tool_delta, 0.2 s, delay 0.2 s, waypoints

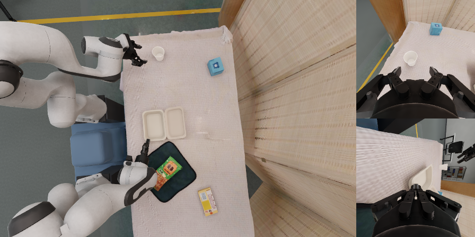R -177 1081 -68, 15 59 79, 12 -81 58, 2. L -193 975 431, 62 76 22, 36 -3 -93, 83. Camera 1140, 1 100 7, 100 -1 0

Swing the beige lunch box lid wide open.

R501499500500500500498 L499485520501501500499
